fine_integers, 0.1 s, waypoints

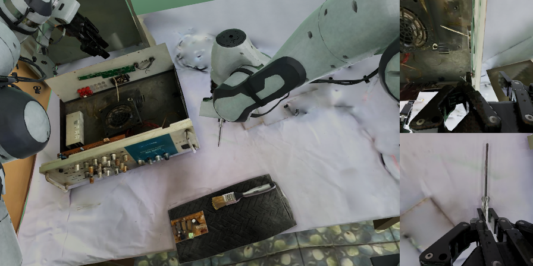R 541 5 18, 3 16 -99, 25 95 16, 14. L 779 341 182, 4 -34 -94, 99 13 -1, 47. Camera 10 8 834, 51 8 -85, -12 -98 -16
54102,523,1766,4051,30917,2492,1351,77917,34116,18213,18899,21513,-3445,4683

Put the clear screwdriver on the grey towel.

54201,498,5535,4088,30932,2458,27,77890,34138,18159,18902,21501,-3458,4727
